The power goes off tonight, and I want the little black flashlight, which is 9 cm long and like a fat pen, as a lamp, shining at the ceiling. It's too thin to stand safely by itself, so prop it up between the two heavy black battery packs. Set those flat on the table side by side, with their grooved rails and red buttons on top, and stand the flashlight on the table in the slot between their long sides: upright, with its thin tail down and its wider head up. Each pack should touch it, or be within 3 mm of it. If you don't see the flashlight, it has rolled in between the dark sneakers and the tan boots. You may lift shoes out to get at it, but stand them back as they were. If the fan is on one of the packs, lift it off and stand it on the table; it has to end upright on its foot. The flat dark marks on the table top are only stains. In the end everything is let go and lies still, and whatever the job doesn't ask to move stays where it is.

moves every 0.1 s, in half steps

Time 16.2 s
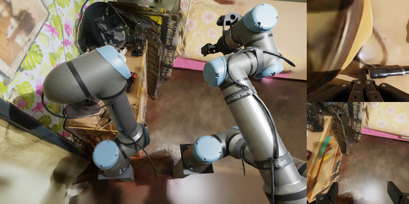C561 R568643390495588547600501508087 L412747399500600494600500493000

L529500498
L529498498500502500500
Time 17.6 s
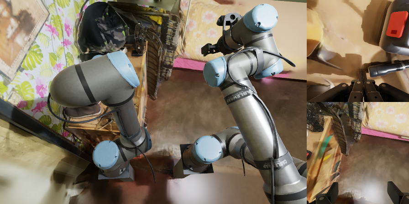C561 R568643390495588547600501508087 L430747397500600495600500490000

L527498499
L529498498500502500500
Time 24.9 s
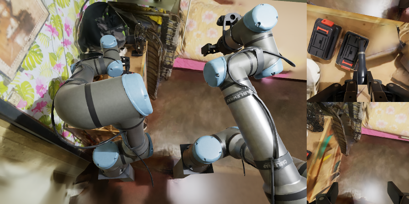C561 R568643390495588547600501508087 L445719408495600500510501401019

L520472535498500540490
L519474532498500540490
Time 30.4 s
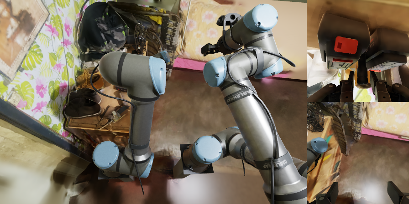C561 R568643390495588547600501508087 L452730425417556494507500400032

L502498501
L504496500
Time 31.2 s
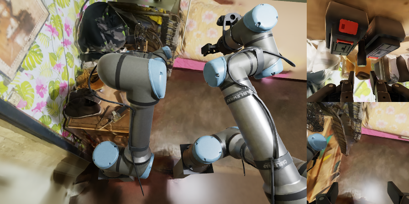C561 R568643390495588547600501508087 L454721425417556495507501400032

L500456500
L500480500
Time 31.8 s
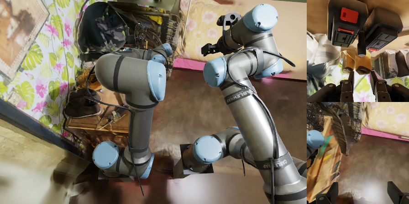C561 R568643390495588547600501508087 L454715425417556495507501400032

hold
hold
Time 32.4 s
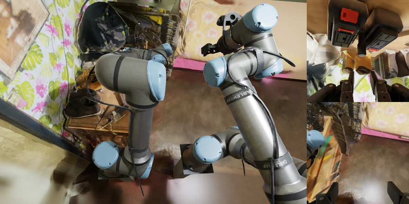C561 R568643390495588547600501508087 L454715425417556495507501400032

hold
hold
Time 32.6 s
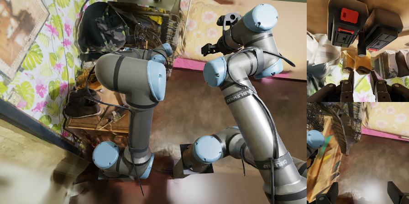C561 R568643390495588547600501508087 L454715425417556495507501400032

done
